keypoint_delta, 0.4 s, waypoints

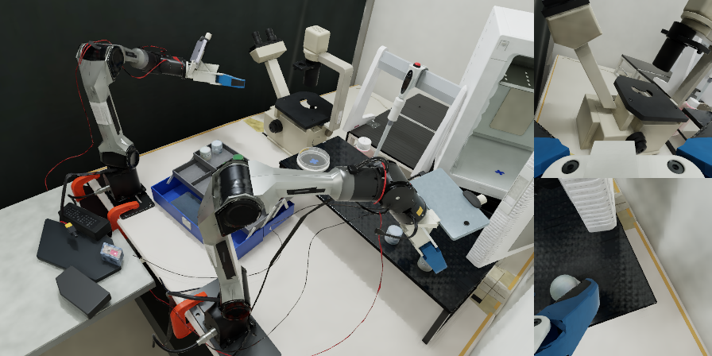R 399 653 507, 61 77 17, 27 -1 -96, 58. L -41 631 1173, 97 16 18, 23 -42 -88, 59. Camera 849, 4 67 74, 100 -7 0

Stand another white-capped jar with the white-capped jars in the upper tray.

R507518501501507460480508537 L500500500502498496500501504
